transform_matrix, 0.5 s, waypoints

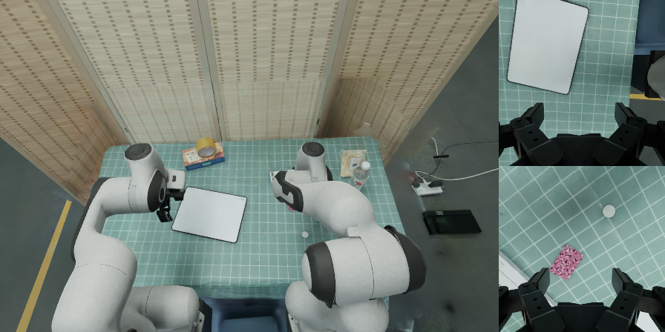R 415 -230 176, 0 0 -100, -81 59 0, 73. L 322 249 308, -4 -1 -100, -100 -1 4, 85. Camera -107 -43 1251, 53 1 -85, -2 -100 -3
right matrix: -0.587 -0.810 -0.003 0.415 -0.810 0.587 0.001 -0.230 0.001 0.003 -1.000 0.176; gripper: 0.073
left matrix: 0.014 -0.999 -0.038 0.322 -1.000 -0.014 -0.009 0.249 0.008 0.038 -0.999 0.308; gripper: 0.085

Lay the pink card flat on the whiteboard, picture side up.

right matrix: -0.921 -0.389 -0.004 0.472 -0.389 0.921 -0.002 -0.219 0.005 0.000 -1.000 0.046
